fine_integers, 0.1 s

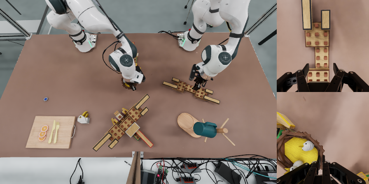R 480 -40 103, 0 0 -100, 90 44 0, 10. L 461 468 92, 0 0 -100, -93 38 0, 73. Camera 827 28 939, -34 -2 -94, 0 100 -2
47965,-4024,10281,-16616,-26645,-70,1032,46149,46806,9238,17533,-26050,77,7320

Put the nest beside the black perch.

48017,-3838,10224,-16619,-26643,-201,0,46151,46798,9239,17532,-26048,77,7349
